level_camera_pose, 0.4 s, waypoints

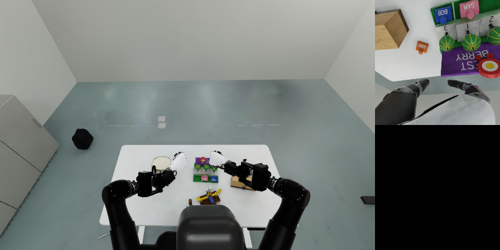R 161 971 594, 22 88 42, -94 7 35, 29, tips -25 134 201, -32 180 214, -39 127 163, -60 130 156, -81 134 150. L -83 979 598, -16 85 50, 86 -13 49, 23, tips 29 115 189, 30 176 200, 37 127 148, 58 132 141, 79 136 135. Camera 1126, -2 73 68, 100 3 0
R540743399522588542406507535029t500500500i500500500m500500500r500500500l500500500 L479745400484585550586487549023t500500500i500500500m500500500r500500500l500500500

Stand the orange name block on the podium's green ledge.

R561747411533592522414520547035 L479745400484585550586487549027
